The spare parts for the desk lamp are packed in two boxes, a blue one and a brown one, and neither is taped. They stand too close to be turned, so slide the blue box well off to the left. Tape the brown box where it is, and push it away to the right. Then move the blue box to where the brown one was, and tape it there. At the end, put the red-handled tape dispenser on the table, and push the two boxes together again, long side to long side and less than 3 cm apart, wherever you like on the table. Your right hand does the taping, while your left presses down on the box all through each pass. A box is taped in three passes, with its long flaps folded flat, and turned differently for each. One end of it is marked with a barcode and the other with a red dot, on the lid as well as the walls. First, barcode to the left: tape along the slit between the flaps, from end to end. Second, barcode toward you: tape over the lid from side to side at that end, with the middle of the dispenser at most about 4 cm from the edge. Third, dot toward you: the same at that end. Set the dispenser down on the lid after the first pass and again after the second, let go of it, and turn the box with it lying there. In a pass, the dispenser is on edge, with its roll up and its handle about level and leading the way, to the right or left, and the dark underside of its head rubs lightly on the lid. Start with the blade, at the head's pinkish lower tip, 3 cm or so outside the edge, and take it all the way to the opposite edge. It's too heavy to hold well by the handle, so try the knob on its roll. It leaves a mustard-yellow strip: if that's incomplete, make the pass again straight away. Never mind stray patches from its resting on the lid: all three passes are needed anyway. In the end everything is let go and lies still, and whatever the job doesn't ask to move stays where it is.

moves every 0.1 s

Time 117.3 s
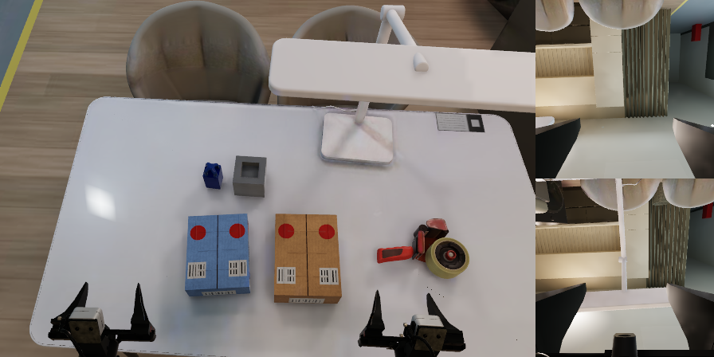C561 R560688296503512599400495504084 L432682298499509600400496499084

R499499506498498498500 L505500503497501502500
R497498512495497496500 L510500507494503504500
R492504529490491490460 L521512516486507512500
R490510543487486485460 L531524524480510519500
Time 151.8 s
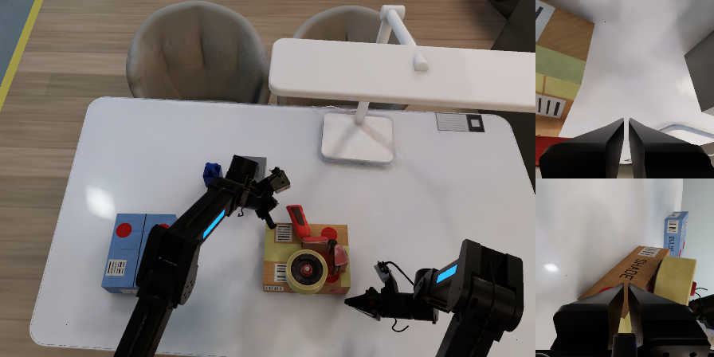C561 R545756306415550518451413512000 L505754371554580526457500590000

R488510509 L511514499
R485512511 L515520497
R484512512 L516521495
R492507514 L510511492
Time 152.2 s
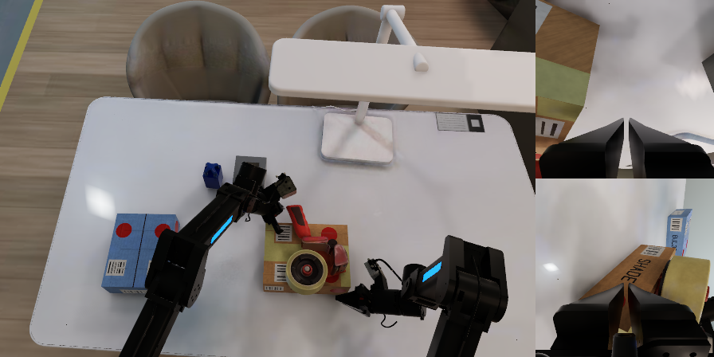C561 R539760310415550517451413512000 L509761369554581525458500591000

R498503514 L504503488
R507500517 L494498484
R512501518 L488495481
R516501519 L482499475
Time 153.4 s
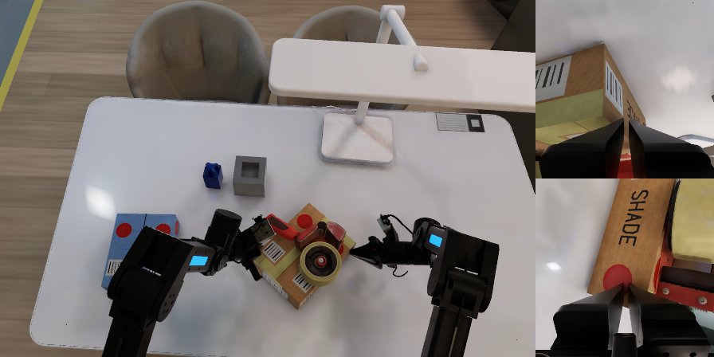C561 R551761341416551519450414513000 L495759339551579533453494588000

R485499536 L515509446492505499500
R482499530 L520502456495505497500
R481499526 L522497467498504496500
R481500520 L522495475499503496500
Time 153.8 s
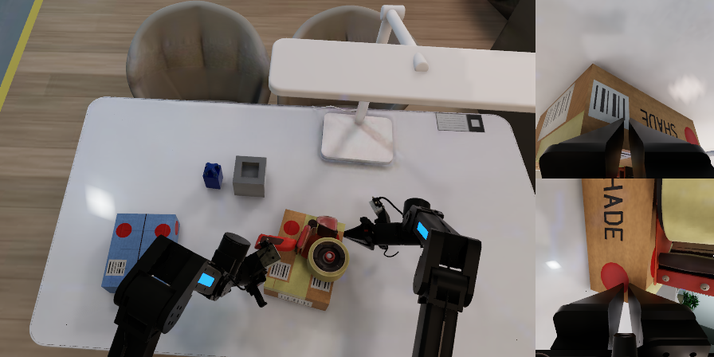C561 R547761353416551519450414512000 L498762325550582528454498589000

R481501516 L522494479500503496500
R485501509 L517493488500503496500
R489502503 L514493494500503496500
R495502499 L505493497500503496500
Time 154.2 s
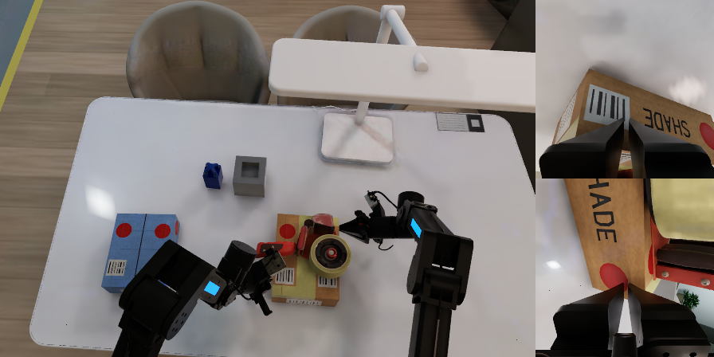C561 R545761356416551519451414513000 L501762321550582527455498589000

R499502499 L499493497501503496500
R510497497 L490487496500503496500
R522492496 L482482496501502498500
R536485492506494495500 L472471502495498499500
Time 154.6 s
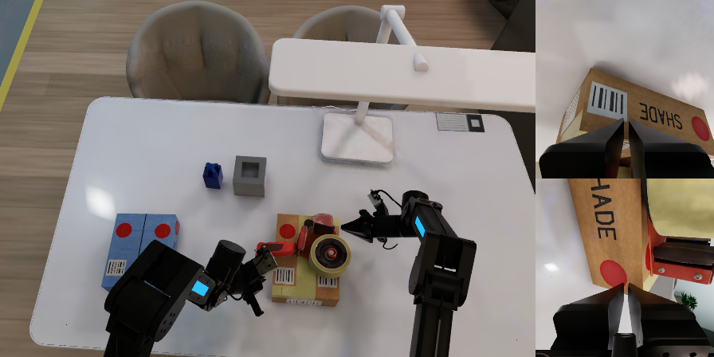C561 R549758356415550518451414511000 L495757320553581526455500589000

R547482488512489490500 L465464505488495500500
R538483483522478480540 L466460518475486500500
R526483482529469472540 L472462526463480500500
R512481484534462468535 L477463528456474500500
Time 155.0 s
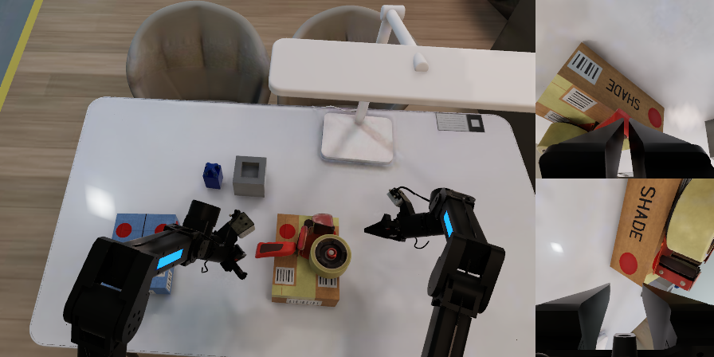C561 R563751349425565512434430473036 L484741333550585513438525574000

R504480487536460468516 L477467525452471500500
R498482488535458469505 L485480516455473499500
R495482490533458469500 L493488510460476499500
R491480491531457468500 L503501499473485499500
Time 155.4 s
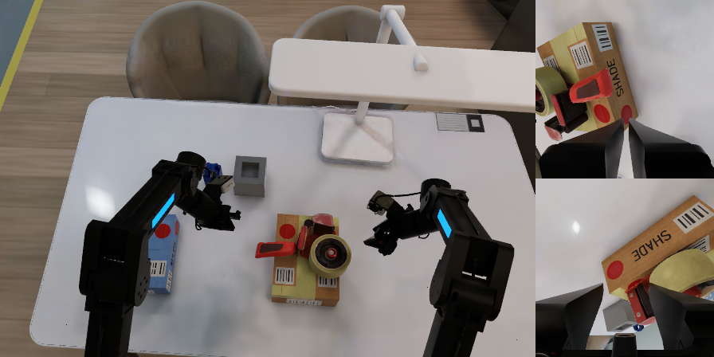C561 R561743343447584510446476419045 L478734343552585489421553530000

R489479491530456468500 L509508493485493499500
R489478492527455468500 L508506493493498499500
R489478492525455467500 L506501496497500499500
R487479494523455466500 L503498498
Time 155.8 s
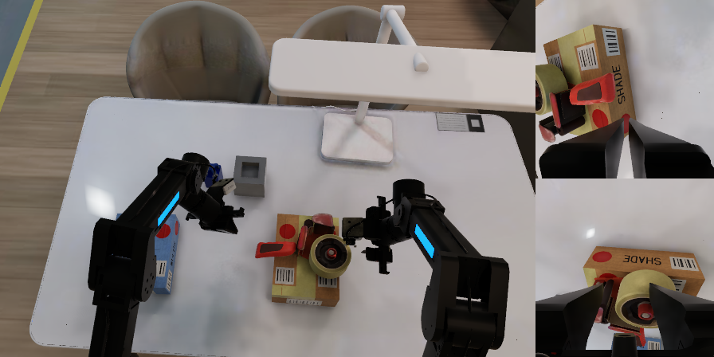C561 R555736336474595518501519402045 L480736342553583484420555522000

R484479495521455466500 L502499498
R481481497519455465500 L502499497
R479482498517456463500 L502499497
R478484499514458461500 L502499498
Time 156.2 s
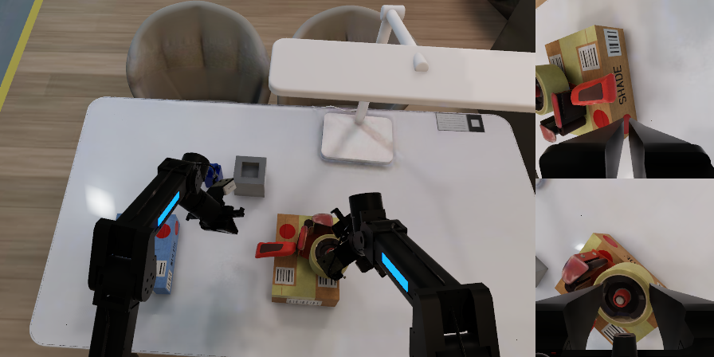C561 R546730333500595533565525428045 L480736342553583483420556522000

R479486500513459460500 L501499499
R483497502510468467500 L501500499
R487506503507476474500
R494512504505488485500
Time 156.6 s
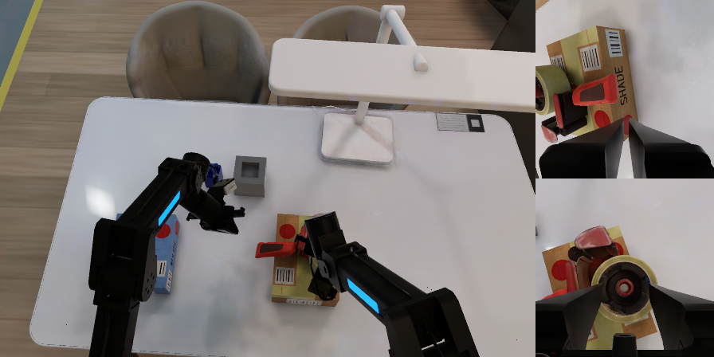C561 R538731332517587546593502462045 L481735341554583483420556522000

R500514503503496492500
R502507504502500497500
R503500504
R503498503
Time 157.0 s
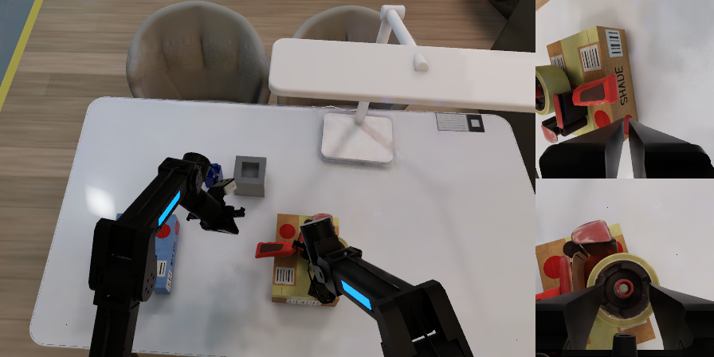C561 R538734332519586548593499464045 L481735341554583483420556522000

R502498503
R502498503
R503498503
R502498502
R501499502
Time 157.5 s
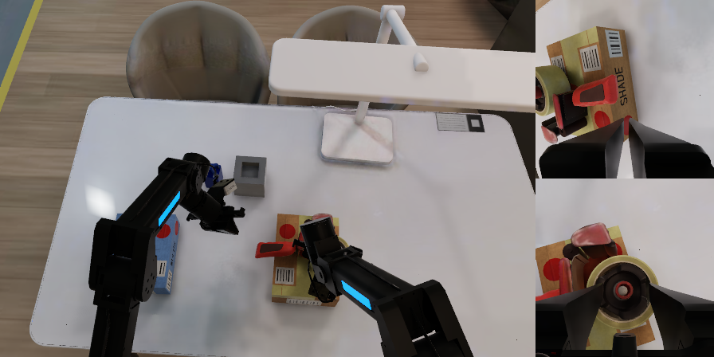C561 R538733332520585548593499464045 L481735341554583483420556522000

hold
hold
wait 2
R499504499504501498500
R497509498508501497500
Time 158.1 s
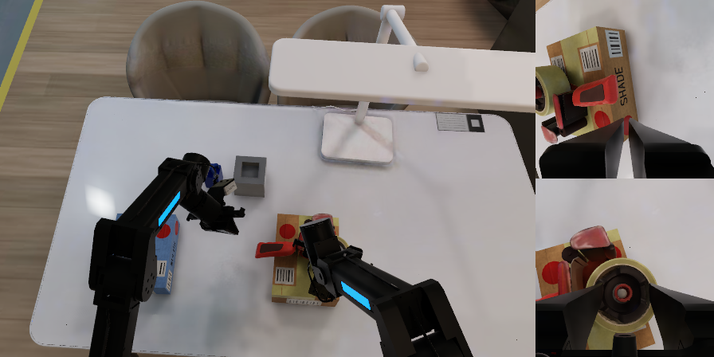C561 R539734333522583551593498463045 L481735341554583483420556522000

R497517497508502497500
R497521499507502498500
R499517501504502499500
R499512501
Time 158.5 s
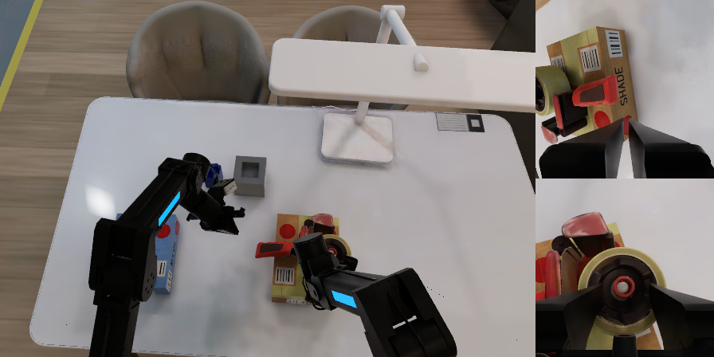C561 R538741332525579556592498462045 L481735341554583483420556522000

R499505501
R500503499
R500503497499499501460
R499503497499499501460
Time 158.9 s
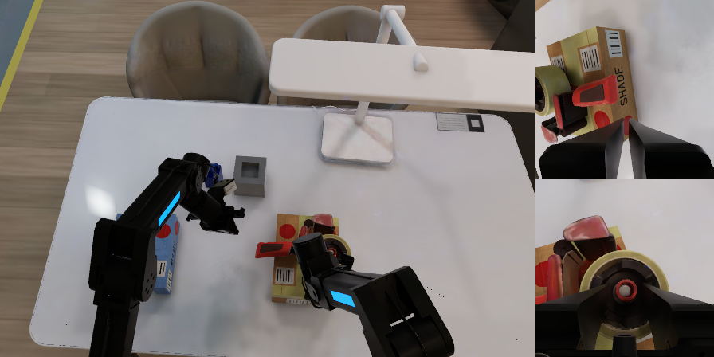C561 R538741333525578557592499461027 L481735341554583483420556522000

R499503497499499500469
R497503497499499501478
R498503497499499501478
R498503497499499501478
R498490497
R498478497
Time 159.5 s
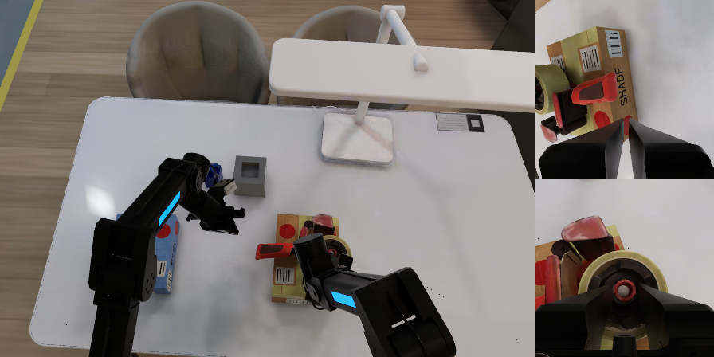C561 R538741331525579555592497462023 L481735341554583483420556522000

R497454497499501502490
R495433504503503502490
R491437508507514508490
R491454505508524513490
